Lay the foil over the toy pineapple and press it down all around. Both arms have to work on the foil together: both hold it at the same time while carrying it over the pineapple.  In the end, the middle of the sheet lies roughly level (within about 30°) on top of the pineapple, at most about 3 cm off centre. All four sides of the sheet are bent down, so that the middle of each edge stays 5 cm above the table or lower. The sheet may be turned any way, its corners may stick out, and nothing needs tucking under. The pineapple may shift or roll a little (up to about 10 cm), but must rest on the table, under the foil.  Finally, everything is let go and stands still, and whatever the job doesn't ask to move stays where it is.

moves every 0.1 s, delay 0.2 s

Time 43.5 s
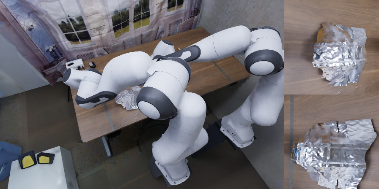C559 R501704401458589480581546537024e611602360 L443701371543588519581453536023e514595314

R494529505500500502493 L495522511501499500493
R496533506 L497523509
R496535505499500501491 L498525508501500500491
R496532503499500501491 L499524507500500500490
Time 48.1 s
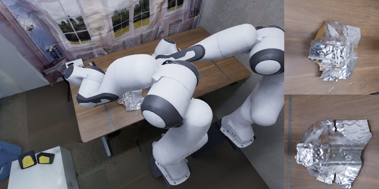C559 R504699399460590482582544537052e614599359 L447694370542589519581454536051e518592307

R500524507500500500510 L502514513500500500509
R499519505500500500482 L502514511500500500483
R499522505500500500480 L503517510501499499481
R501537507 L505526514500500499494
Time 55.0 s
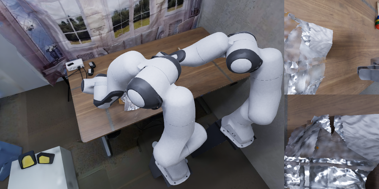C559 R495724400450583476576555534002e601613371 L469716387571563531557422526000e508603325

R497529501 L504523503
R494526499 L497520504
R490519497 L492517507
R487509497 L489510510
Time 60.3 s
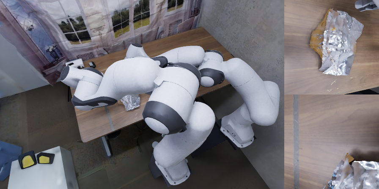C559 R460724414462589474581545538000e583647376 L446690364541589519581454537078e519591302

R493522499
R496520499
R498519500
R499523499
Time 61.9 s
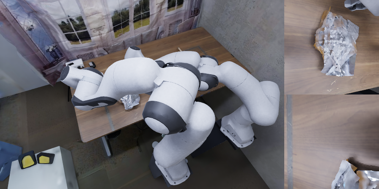C559 R460727416463589473581545538012e582652376 L446690364541589519581454537078e519591302

R540466492501501501514
R540466489501501501521
R539466486502502501512
R538468481502502501519
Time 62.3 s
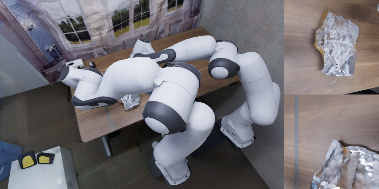C559 R475711413462589475581545537041e593625374 L446690364541589519581454537078e519591302

R538470478502501501511
R533477479501501501517
R526484484501501501510
R518490487501501501506
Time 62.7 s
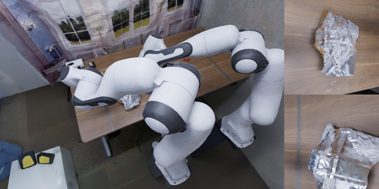C559 R490698406460589479581545537065e606607366 L446690364541589519581454537078e519591302

R514492490
R509494493
R508495495500500500506
R507497495500500500507
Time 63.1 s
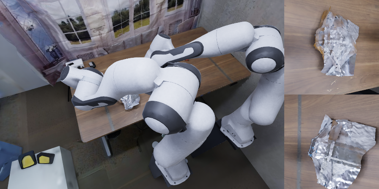C559 R497693400460589480581545537072e613600361 L446690364541589519581454537078e519591302

R507495494500500500505
R506495494
R505497495
R506498496
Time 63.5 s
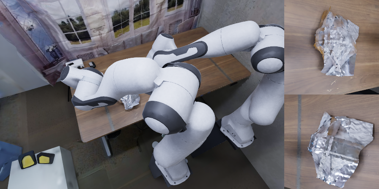C559 R500691398460589480581545537078e616598359 L446690364541589519581454537078e519591302

R506497496501501501500
R505497496
R502498497
hold
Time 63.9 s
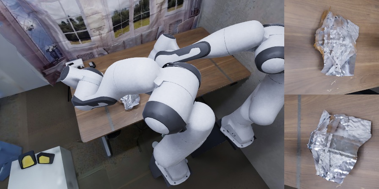C559 R502690397460589481581545537078e618597358 L446690364541589519581454537078e519591302

hold
hold
hold
hold
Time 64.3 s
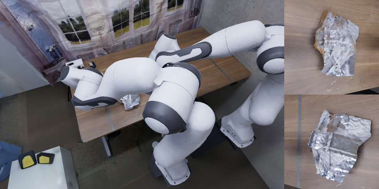C559 R503690396459589481581545537078e619596357 L446690364541589519581454537078e519591302

hold
hold
hold
hold
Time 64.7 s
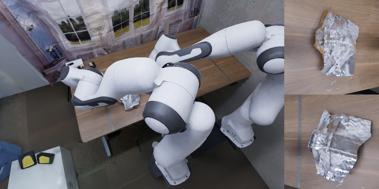C559 R502689396459589481581545537078e619596357 L446690364541589519581454537078e519591302

hold
hold
hold
hold
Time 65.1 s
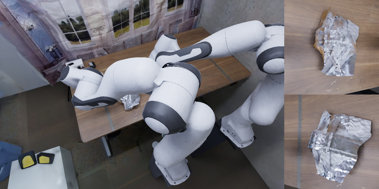C559 R502689396459589481581545537078e619596358 L446690364541589519581454537078e519591302

done
